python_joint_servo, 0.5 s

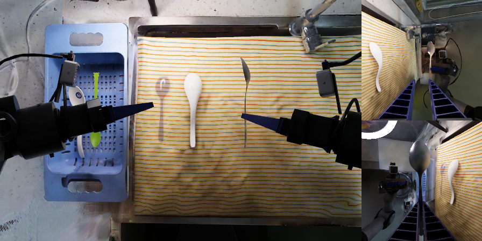R joints -6 -39 0 -114 -102 67 -71, 329 -84 178, 30 90 -33, 2 -35 -94, 8. L joints -8 54 -12 -105 126 53 87, 349 100 188, 29 -93 -23, -1 -24 97, 27. Camera 296 2 870, 4 5 -100, 0 -100 -5
right.servo_j([-0.099, -0.687, 0.000, -1.993, -1.778, 1.161, -1.246])
right.gripper.move(0.008)
left.servo_j([-0.137, 0.950, -0.204, -1.841, 2.204, 0.917, 1.510])
left.gripper.move(0.027)

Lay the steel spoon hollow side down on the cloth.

right.servo_j([-0.077, -0.855, -0.014, -2.201, -1.461, 1.184, -0.997])
right.gripper.move(0.000)
left.servo_j([0.036, 1.173, -0.056, -1.973, 2.071, 0.895, 1.413])
